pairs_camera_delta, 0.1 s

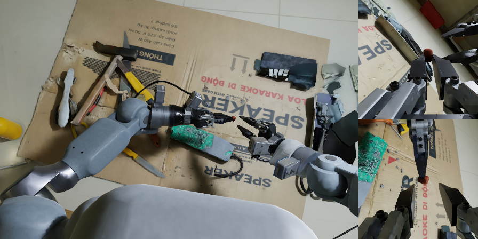R 186 9 976, -56 -44 70, 11 -88 -46, 31. L 156 -2 1000, 99 5 15, 11 47 -88, 9. Camera 1176, 0 -22 -97

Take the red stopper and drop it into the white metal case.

R: position x=-8 y=-5 z=+12 grip=+1 | L: position x=+0 y=+0 z=+0 rotation rx=+0.0 ry=-0.1 rz=+0.0 grip=-9
